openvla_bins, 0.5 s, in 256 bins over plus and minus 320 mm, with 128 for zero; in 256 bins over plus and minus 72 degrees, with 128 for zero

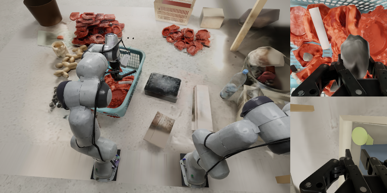R 1020 196 915, 68 56 47, -66 20 72, 24. L -220 -148 1191, -3 67 74, -18 73 -67, 45. Camera 1167, -1 -53 -85

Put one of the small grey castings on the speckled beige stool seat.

94 111 136 129 123 130 70 156 139 100 129 129 129 15
